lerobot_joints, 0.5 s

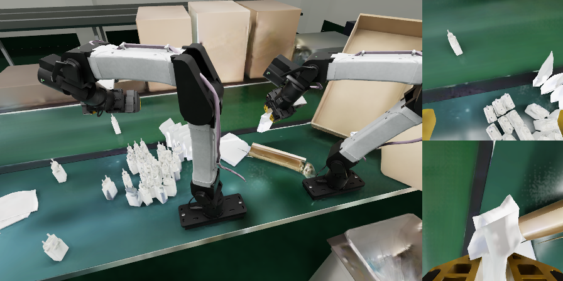R joints 44 67 56 -55 18 116, 225 -60 178, 50 6 -87, -84 -24 -50, 14. L joints 60 90 88 -69 45 63, 265 442 263, 72 -14 -68, -18 -98 1, 94. Camera -361 305 613, 74 -19 -65, -24 -97 0
{"right_j1.pos": 44.1, "right_j2.pos": 66.6, "right_j3.pos": 56.1, "right_j4.pos": -55.1, "right_j5.pos": 18.1, "right_j6.pos": 115.8, "right_grip.pos": 15, "left_j1.pos": 60.3, "left_j2.pos": 90.4, "left_j3.pos": 87.8, "left_j4.pos": -68.6, "left_j5.pos": 44.7, "left_j6.pos": 62.6, "left_grip.pos": 100}

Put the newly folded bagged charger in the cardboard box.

{"right_j1.pos": 29.2, "right_j2.pos": 57.3, "right_j3.pos": 49.1, "right_j4.pos": -54.7, "right_j5.pos": 21.6, "right_j6.pos": 114.7, "right_grip.pos": 0, "left_j1.pos": 60.3, "left_j2.pos": 90.4, "left_j3.pos": 87.8, "left_j4.pos": -68.6, "left_j5.pos": 44.7, "left_j6.pos": 62.6, "left_grip.pos": 100}
